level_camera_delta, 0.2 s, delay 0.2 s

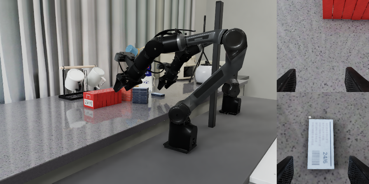R 145 202 1320, -41 80 43, 71 -2 71, 59. L -64 141 901, -58 69 43, 62 3 78, 60. Camera 261, 0 17 98, 100 -1 0

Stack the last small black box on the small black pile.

R500500500500500500501 L497497505504499499501
